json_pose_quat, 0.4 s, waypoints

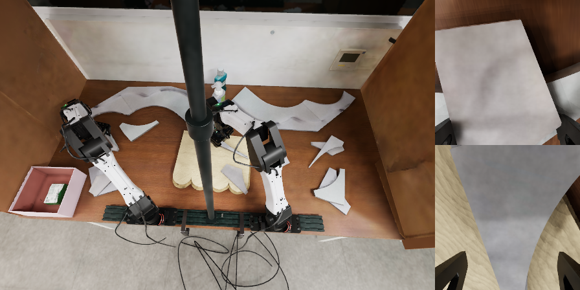R 347 -14 62, 1 0 -100, 79 -61 1, 65. L 342 558 23, 0 0 -100, 98 -18 0, 73. Camera -147 -30 916, 48 3 -87, 5 -100 -1
{"right": {"position": [0.347, -0.014, 0.062], "rotation": [0.002, 0.898, 0.439, 0.003], "gripper": 0.065}, "left": {"position": [0.342, 0.558, 0.023], "rotation": [0.001, 0.768, 0.641, 0.001], "gripper": 0.073}}

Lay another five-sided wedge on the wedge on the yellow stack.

{"right": {"position": [0.361, -0.040, 0.116], "rotation": [-0.001, 0.919, 0.394, 0.024], "gripper": 0.066}, "left": {"position": [0.348, 0.533, 0.104], "rotation": [0.000, 0.775, 0.631, 0.023], "gripper": 0.032}}
